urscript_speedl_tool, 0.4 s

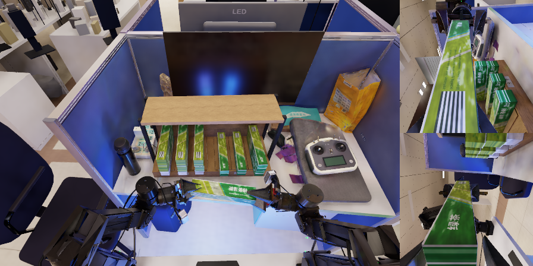R 148 667 294, -98 0 18, 1 100 7, 58. L -19 665 325, 98 -2 18, 0 100 7, 34. Camera 849, -2 75 66, 100 3 0

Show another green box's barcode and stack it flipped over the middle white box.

speedl(in_tool([0.036, -0.002, -0.096, -0.01, 0.48, -0.03]), a=5) # right
rq_move(86) # right
speedl(in_tool([-0.005, -0.003, -0.001, -0.02, -0.07, -0.06]), a=5) # left
rq_move(255) # left
